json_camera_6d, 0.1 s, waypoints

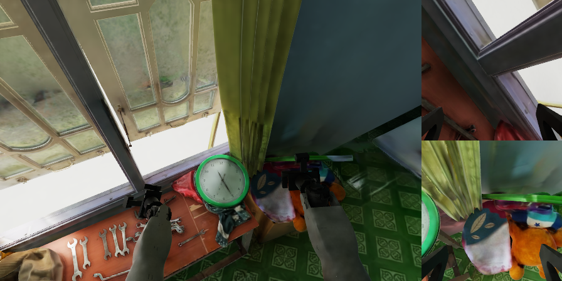R 339 128 837, 7 -22 97, 99 -11 -10, 89. L -280 243 909, -49 -9 87, 24 -97 3, 89. Base. Camera 1002, 0 -65 -76
{"right": {"position": [0.339, 0.128, 0.837], "rotation": [-0.125, -0.971, -0.206, 0.990, -0.107, -0.095], "gripper": 0.089}, "left": {"position": [-0.280, 0.243, 0.909], "rotation": [-0.841, -0.222, -0.493, 0.238, -0.971, 0.032], "gripper": 0.089}, "base": [0.000, 0.000, 0.000]}

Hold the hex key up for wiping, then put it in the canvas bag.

{"right": {"position": [0.339, 0.128, 0.837], "rotation": [-0.125, -0.971, -0.206, 0.990, -0.107, -0.095], "gripper": 0.089}, "left": {"position": [-0.272, 0.312, 0.920], "rotation": [-0.864, 0.020, -0.503, -0.094, -0.988, 0.122], "gripper": 0.089}, "base": [0.000, 0.000, 0.000]}
